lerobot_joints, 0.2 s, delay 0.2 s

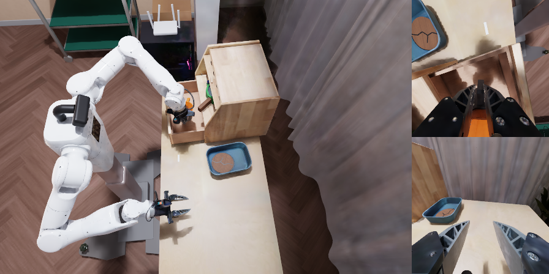R joints -129 -49 107 -130 44 21 -6, 416 -293 187, 93 15 -35, 16 -99 -1, 45. L joints -8 -43 17 -102 -7 37 -74, 426 176 181, 10 5 -99, -96 27 -8, 14. Camera 472 -586 1431, 5 46 -89, 100 -9 1
{"right_j1.pos": -128.9, "right_j2.pos": -49.4, "right_j3.pos": 107.3, "right_j4.pos": -129.6, "right_j5.pos": 44.1, "right_j6.pos": 21.2, "right_j7.pos": -5.7, "right_grip.pos": 52, "left_j1.pos": -8.2, "left_j2.pos": -42.5, "left_j3.pos": 16.5, "left_j4.pos": -102.2, "left_j5.pos": -7.0, "left_j6.pos": 37.3, "left_j7.pos": -74.4, "left_grip.pos": 16}

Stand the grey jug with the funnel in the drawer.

{"right_j1.pos": -128.9, "right_j2.pos": -49.4, "right_j3.pos": 107.3, "right_j4.pos": -129.6, "right_j5.pos": 44.1, "right_j6.pos": 21.2, "right_j7.pos": -5.7, "right_grip.pos": 54, "left_j1.pos": -2.1, "left_j2.pos": -44.3, "left_j3.pos": 21.7, "left_j4.pos": -94.4, "left_j5.pos": -13.1, "left_j6.pos": 43.3, "left_j7.pos": -67.1, "left_grip.pos": 0}
